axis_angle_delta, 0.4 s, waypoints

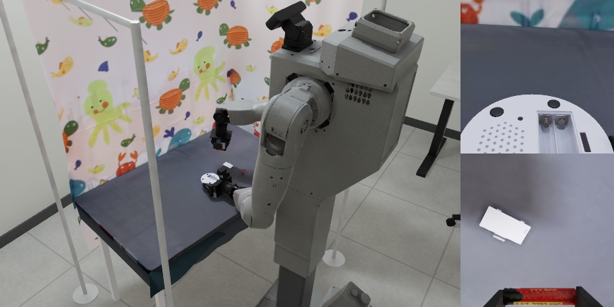R 598 -268 116, 8 -10 -99, 89 45 3, 43. L 540 -108 38, 98 -14 -11, -14 -99 2, 89. Base. Camera -483 1163 1309, 48 -67 -56, -81 -58 0

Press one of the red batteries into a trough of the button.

right position: -4.1 11.3 -0.8; rotation: 0.22 0.13 -0.97 26.2; gripper: 3.7
left position: 0.0 0.0 0.0; rotation: -0.98 -0.17 -0.08 0.1; gripper: 8.3
base: 0.0 0.0 0.0
